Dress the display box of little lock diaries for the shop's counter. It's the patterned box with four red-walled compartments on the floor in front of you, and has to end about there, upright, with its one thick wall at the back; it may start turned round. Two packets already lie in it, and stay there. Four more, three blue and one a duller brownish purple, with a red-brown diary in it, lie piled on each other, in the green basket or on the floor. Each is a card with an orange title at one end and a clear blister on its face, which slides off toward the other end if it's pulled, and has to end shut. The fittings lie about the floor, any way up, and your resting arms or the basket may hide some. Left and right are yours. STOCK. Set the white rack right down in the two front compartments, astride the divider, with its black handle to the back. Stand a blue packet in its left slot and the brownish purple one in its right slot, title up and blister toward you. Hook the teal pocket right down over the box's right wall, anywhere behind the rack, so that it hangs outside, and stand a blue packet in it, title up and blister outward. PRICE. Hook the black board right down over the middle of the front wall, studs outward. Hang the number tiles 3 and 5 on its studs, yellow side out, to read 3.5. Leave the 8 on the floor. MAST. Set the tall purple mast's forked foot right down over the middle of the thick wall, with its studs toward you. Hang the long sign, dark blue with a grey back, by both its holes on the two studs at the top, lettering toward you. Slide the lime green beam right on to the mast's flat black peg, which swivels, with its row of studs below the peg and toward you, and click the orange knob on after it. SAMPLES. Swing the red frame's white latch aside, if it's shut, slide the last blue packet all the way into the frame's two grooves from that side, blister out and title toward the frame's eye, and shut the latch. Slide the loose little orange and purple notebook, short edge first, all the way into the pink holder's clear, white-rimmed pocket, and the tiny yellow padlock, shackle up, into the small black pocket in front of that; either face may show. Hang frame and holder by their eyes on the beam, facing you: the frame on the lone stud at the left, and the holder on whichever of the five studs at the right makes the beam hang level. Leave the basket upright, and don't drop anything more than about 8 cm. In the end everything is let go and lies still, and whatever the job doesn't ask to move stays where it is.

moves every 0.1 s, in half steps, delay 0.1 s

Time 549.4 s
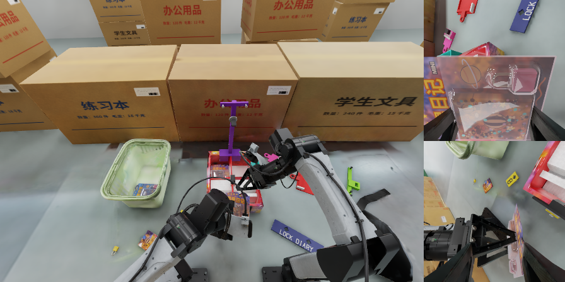C547 R522634326425565485555573541050 L519654314557574537486553416068

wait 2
R510510507
R520518514501502496500
R524526527507500496500
R526528540514500497500
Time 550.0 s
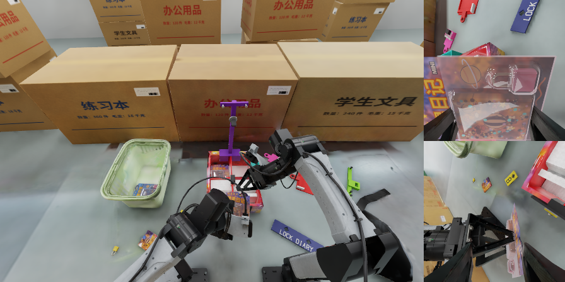C547 R523636327426566485556572541050 L519654314557574537486553416068

R511534528511498500500
R497536517508498500500
R492528508506498500500
R487516510507500501500
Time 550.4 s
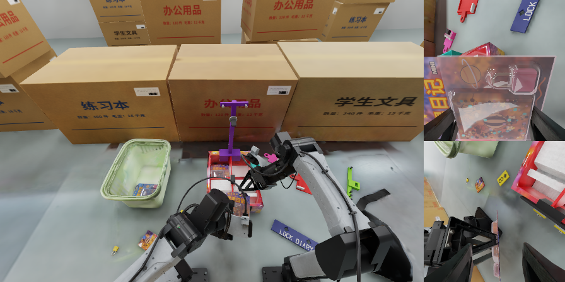C547 R524642329427567484557572540050 L519654314557574537486553416068

R483508506507500501500
R483508503507502501500
R484506501507502501500
R486502503508502503500
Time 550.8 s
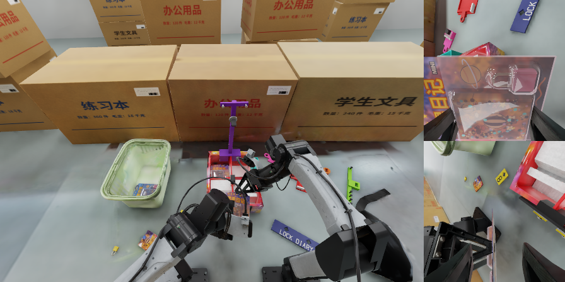C547 R522646329428567483557572540050 L519654314557574537486553416068

R487498504508502503500
R487498504508502503500
R490496504508502503500
R494492503508502503500
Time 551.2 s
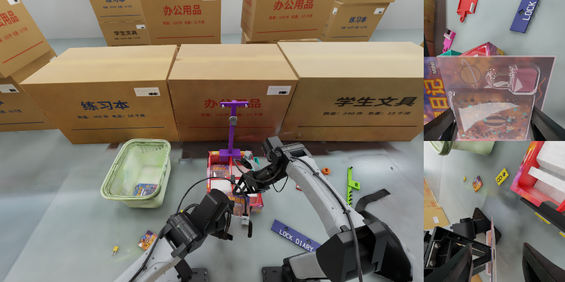C547 R520647329428567482557572539050 L519654313556574537485553416068

R499488504510502501500
R499488504510502501500
R500488503508502503500
R500488503508500503500
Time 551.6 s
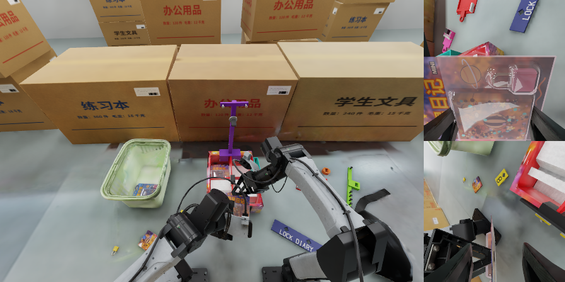C547 R520647329428567484558572540050 L519654313556574537485553416068

R499490501507500501500
R499494501
R500496503
hold
